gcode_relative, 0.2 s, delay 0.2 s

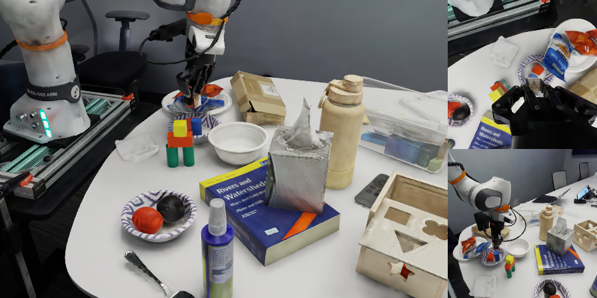R 331 102 135, -24 8 -97, 29 96 1, 31. Camera 689 -820 577, -24 82 -52, 96 28 0

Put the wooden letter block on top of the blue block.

G91 G1 X-0.1 Y0.5 Z-1.5 A0.1 B0.0 C-0.4 S0.0
